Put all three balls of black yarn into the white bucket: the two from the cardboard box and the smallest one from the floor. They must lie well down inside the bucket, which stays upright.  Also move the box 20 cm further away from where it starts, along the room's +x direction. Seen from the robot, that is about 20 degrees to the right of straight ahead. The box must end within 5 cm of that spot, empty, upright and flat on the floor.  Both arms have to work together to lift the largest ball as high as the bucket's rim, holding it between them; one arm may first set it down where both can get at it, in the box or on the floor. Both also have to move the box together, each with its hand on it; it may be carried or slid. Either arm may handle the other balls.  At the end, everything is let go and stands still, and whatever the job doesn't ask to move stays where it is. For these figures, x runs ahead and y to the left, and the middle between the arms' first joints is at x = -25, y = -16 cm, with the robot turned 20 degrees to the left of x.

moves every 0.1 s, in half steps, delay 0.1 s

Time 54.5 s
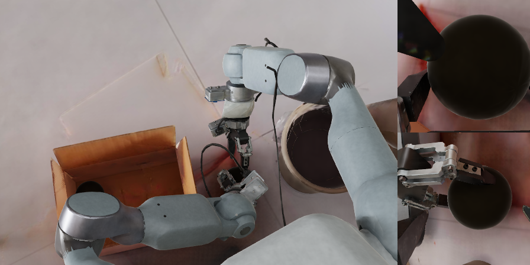C575 R524839313502562422475576560101e556718333 L527854307508592538569522431087e444735264

R505514498 L495504497
R505514498 L495504497
R504516497 L495504497
R502510496 L496504498
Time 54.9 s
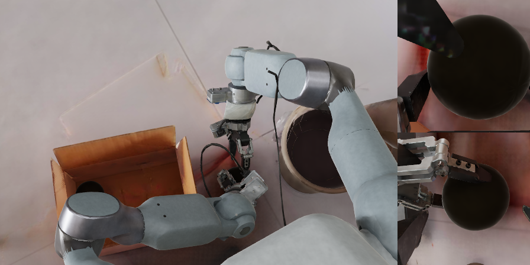C575 R525842313501562422476576560101e557721332 L527854307508592538569522431087e444735264

R501504498 L496504498
L496502498e497508492
L496502498e497508492
L496502498
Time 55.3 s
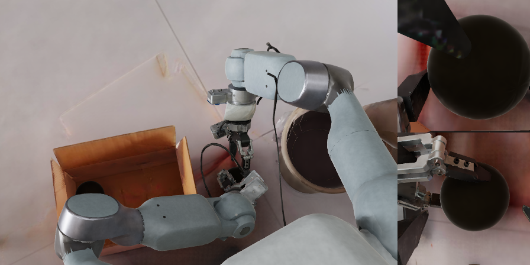C575 R525842312501562421476576560101e556722331 L527854307508592538569522431087e444735263

L496502498
L496502498
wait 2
R500510491
R501518480
R504524471
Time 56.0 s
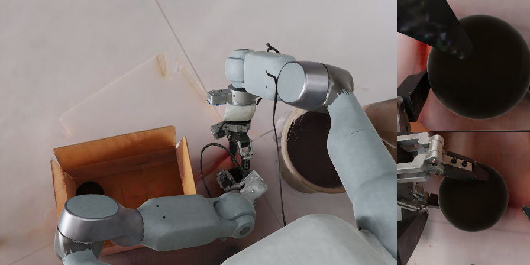C575 R525844312501562422476576560101e556723330 L527854307508592538569522431087e444735263

R503526468
R503524468
R502522470
R503516477
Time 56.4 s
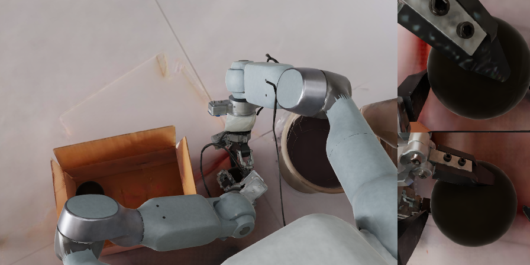C575 R526849306501562422476576560101e556726329 L527854307508592538569522431087e444735263

R502514479
R500508487
R499502493
R498500499498500499460
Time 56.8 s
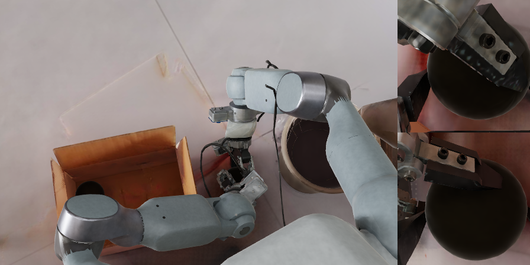C575 R526851303501562422476576560101e557728328 L527854307508592538569522431087e444735263

R498498499498500499460e510506498
R498500499500500500460e511502501
R496500498500502500460
R498484499500502500460 L498484499
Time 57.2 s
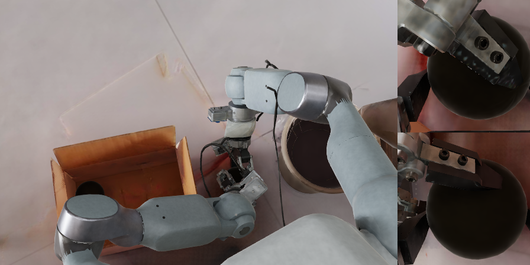C575 R526851303502562421476577560091e558728328 L527854307508592538569522431087e443735263

R501466498500502500460 L498466499
R503430499 L504432502
R502406501 L504406502
R504394500 L505394503
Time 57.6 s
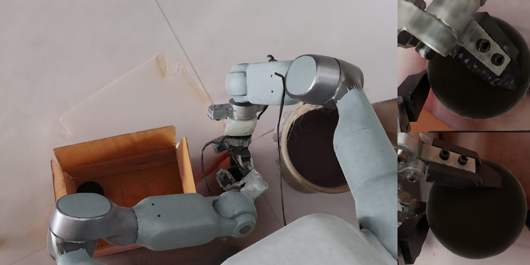C575 R525842303501562422476576560091e562718334 L526845306507592537569522431087e440732264

R506394497e555412537 L507394499
R506394497e557418529 L508394497e482442531
R502394496 L505396498e486432540
R501396498 L504396502
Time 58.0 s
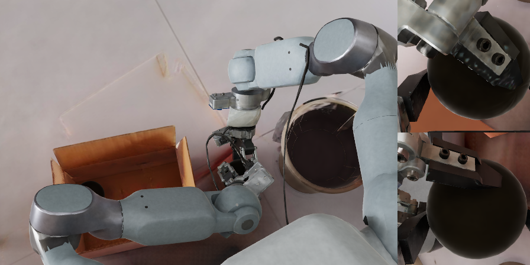C575 R525821303501562422476576560091e571700341 L526824306507593537570522432087e435723267

R502396496 L506394501
R503394495 L505394498e491430531
R504394497 L507394499e497416537
R504394497 L506394501
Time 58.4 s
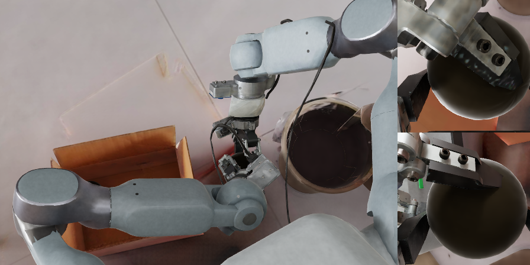C575 R525800303501562422476576560091e579684344 L526803306507593537570522432087e432709272

R502394496 L506394501
R502410496 L504408500e502412526
R500426496 L504424500e507406526
R502460496 L504458500
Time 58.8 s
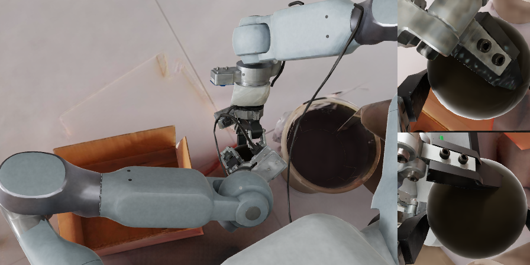C575 R526781304501562422476576560091e585671343 L526784306507593537570522432087e431695277

R502486496e496484498 L504486500
R503498495e493492501 L505496498
R502498496 L504496500
R502498496 L504498500
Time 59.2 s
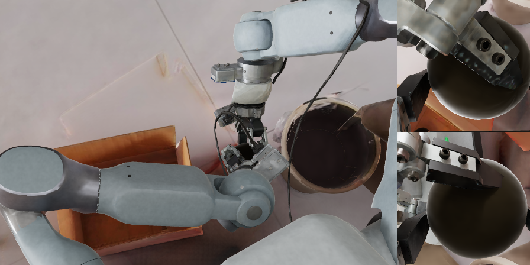C575 R526778303501562422476576560091e586668342 L526781306507593537569522431087e431689278

R502498496 L504498500
R502498496 L504496500
L504496500
L503498499
hold
L504496502
L504496502
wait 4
L500498500502500501515
L500498500502500501515
R522500518504500500490e497474496 L472502490500500504512e498452504
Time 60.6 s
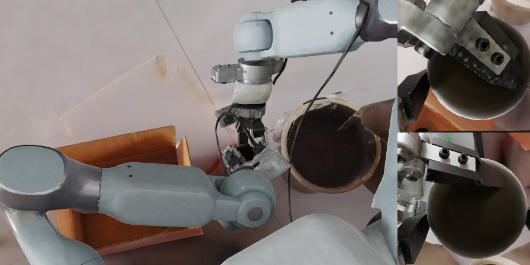C575 R526778303501562421476577560091e586667342 L526781306507592538569522431092e431688278

R546502542510498498490e508464493 L442508477497498510500e487436495
R554504548511498497490 L432510474498500512500
R554504535518498496490 L433514481495500513500
R560502529528498494490 L430516484494500515500e490454493
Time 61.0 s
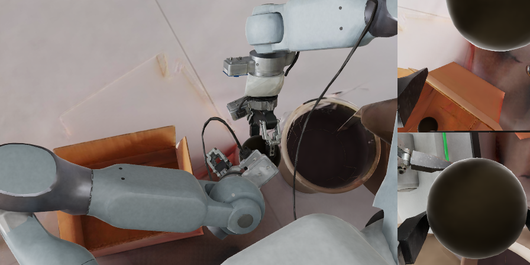C575 R534778309503566425476573564091e589662341 L516782303502593537568526431100e429680277

R556496518525498495490 L431514489494498515500e497448496
R556498513525496495490e532444474 L429514490495498518500
R560500515528496494490e528440472 L429516490495498518500
R562498516528496494490 L427518489494498517500
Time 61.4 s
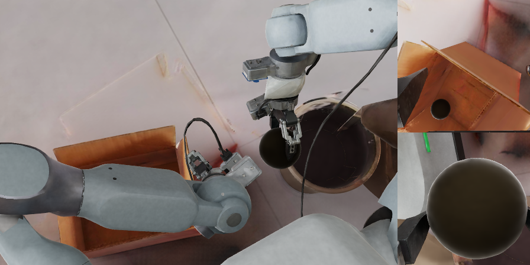C575 R546778313507580440477560577091e598652336 L503784302491593534565532431100e428672276

R561500513528496494490 L427516489494498517500e502460496
R559500512528496494490 L426516491494498517500e509454500
R558498514528496494490e519446463 L425514493495498518500
R558498514528496494490e508440463 L424516490495498518500
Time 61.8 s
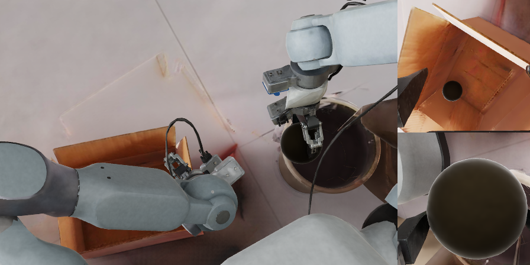C575 R558778316512590458477544587091e607644329 L488787300479593531562537431100e428666275

R563498517528494494490 L424516490494498517500
R562504514527496496490 L425516493494498517500e512470502
R559508512526496498490e515464467 L425516493495498518500e519468507
R557510512526496498490e500460470 L424516494495498518500
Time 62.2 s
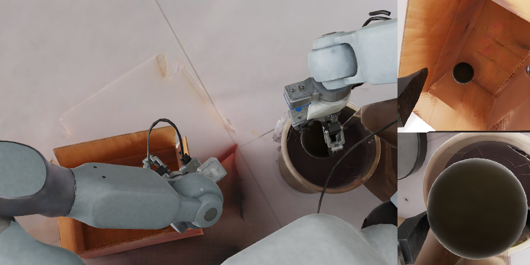C575 R570779320516596477476526593091e611636322 L473790299468591527558541430100e428662274

R545534510520498501490 L429524490494498515500
R528558503512500506490 L430530491495498513500e505500503
R523570503509500509490e509540522 L432534487496498512500e508500506
R514572503506500510490e500542527 L441534492497498510500
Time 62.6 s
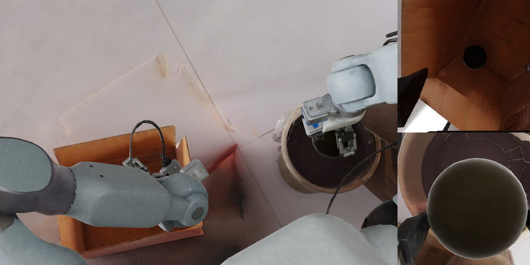C575 R578787321513599490474513596091e614636320 L459795298458587525554546429100e429661274

R510572503503500508490 L449538489496498507500
R504572502501502512490 L456544489
R502572505501502512490 L457546487e498518504
R500572504501502512490 L459546488e503518506
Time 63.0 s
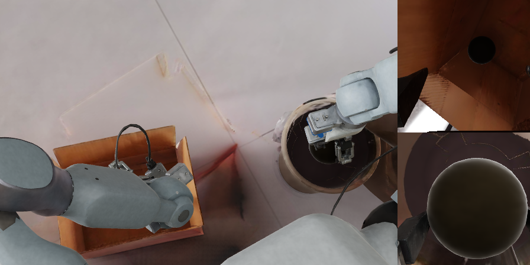C575 R579802320505600491473510596091e616647325 L450803297455586524552547429100e428664275

R495574506500500513490 L458546490
R495574504500500513490 L458548490
R495572506503502513490e525572504 L459550488
R492572503503502513490e521572502 L461550489
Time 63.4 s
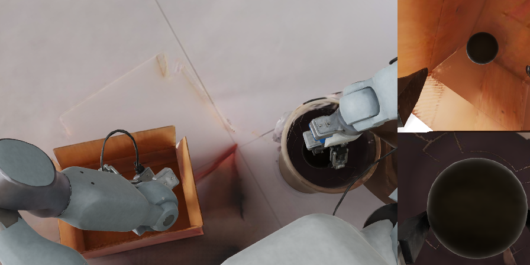C575 R577816320495599491472508596091e618660329 L442812296455586524552547429100e427669275

R487572503502502514490 L461550489
R489572503502500514490 L461548489
R492574503500500513490 L461546489
R492568503501500512490 L465542489
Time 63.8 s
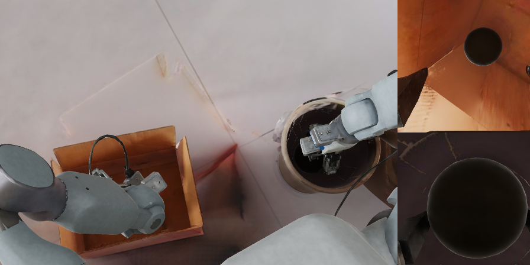C575 R574830319484598490472505596091e619673331 L435821296455586524552547429100e425675274

R499544506502500505490 L476528490
R500536504502500505490e500534500 L480524492
R492534507503500508490e501536498 L481526493
R497534505501502507490 L478524491
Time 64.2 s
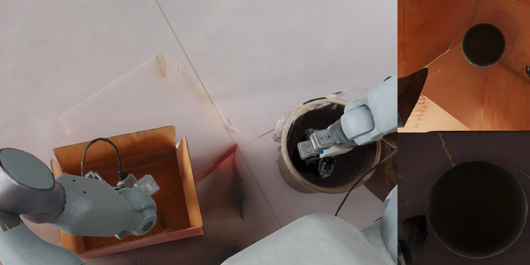C575 R572839319477597490472503596091e616682332 L431827295455586524552547429100e424679273

R497528505 L482520491
R497524505503500504490 L486516493
R497518505 L488514492
R502516505501500503490 L490512493
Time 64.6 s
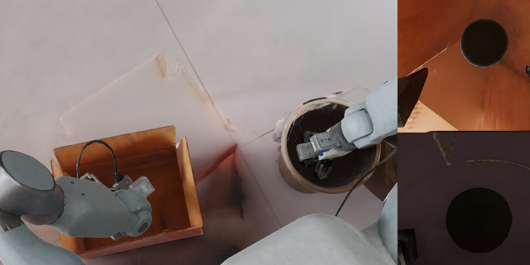C575 R571845318474596490473503596091e615687333 L428830295455586524552547429100e424682273

R496516507 L490512493
R497516505503500504490 L490512493
R497512505 L491510491
R502508505502498501514 L495506493
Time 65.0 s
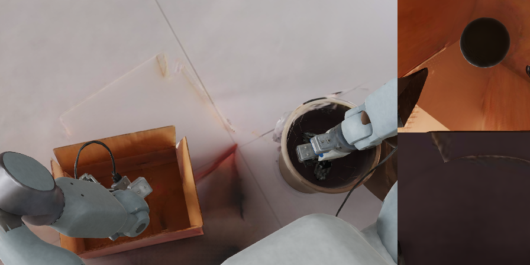C575 R571847318472595490473502596091e614690333 L427832295455586524552547429100e424683273

R499506506502498501511 L497504494
R499504506502500501509 L497504494
R500502504 L499504493
R502502505 L499504493
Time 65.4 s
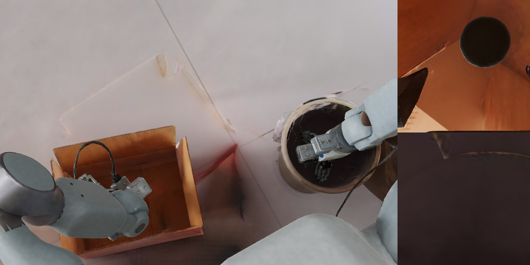C575 R570848318471595490473502596100e614691333 L426832294454586524552547429100e424683273

R502502505 L498502495
R502502505 L497500496
R502500505 L497500496
R502500505
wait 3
R503490504501500498500 L497512501
R505480503500500496500 L494522503
R511456501500500491500 L487542507
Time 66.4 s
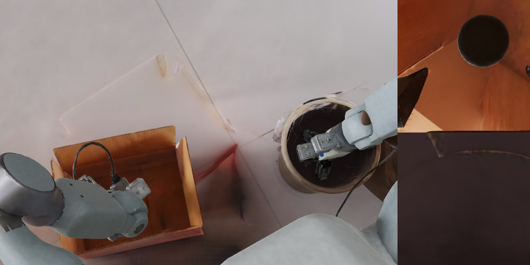C575 R571847319472596491473501596100e615689333 L425834294455586523552547429100e424685273

R515438501500498487500 L485554512
R511428501500498487500 L481560510
R506426501500500487500e544444471 L483554511e500552491
R509428500500500487500e547450466 L484548510e497548487
